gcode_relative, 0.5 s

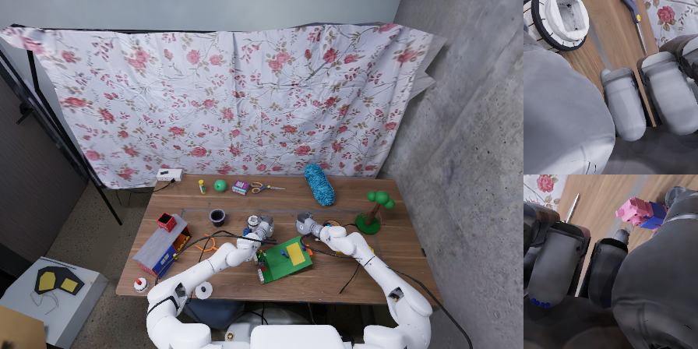R 647 -178 82, 77 -38 -51, -44 -90 0, 49, tips -62 -139 231, -60 -199 232, -26 -142 131, -7 -150 124, 12 -154 121. L 631 80 83, 74 48 -48, 56 -82 5, 83, tips -64 119 228, -66 217 226, -20 146 129, -1 149 124, 18 153 119. Camera -65 66 1251, 66 -1 -75, 0 -100 0

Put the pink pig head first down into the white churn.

T1 G91 G1 X21.0 Y17.5 Z-14.6 A0.2 B-0.5 C-0.1 S50.3
T2 G91 G1 X0.0 Y0.0 Z0.0 A0.0 B0.0 C0.0 S84.9
